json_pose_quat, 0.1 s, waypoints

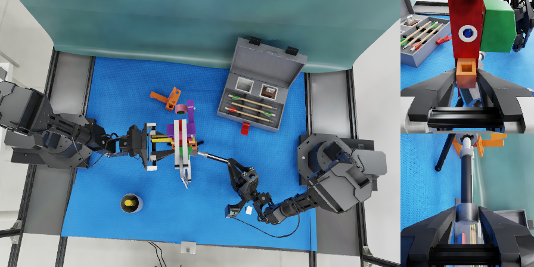R -42 -124 86, 76 64 -15, 25 -6 97, 26. L -8 66 134, 14 -97 -18, -99 -14 0, 22. Camera -195 -21 1047, 25 1 -97, 8 -100 1
{"right": {"position": [-0.042, -0.124, 0.086], "rotation": [0.212, 0.390, 0.650, 0.617], "gripper": 0.026}, "left": {"position": [-0.008, 0.066, 0.134], "rotation": [0.419, 0.580, -0.506, 0.483], "gripper": 0.022}}

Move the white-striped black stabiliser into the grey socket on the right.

{"right": {"position": [-0.041, -0.118, 0.086], "rotation": [0.214, 0.394, 0.649, 0.615], "gripper": 0.000}, "left": {"position": [-0.009, 0.066, 0.134], "rotation": [0.423, 0.577, -0.506, 0.482], "gripper": 0.000}}
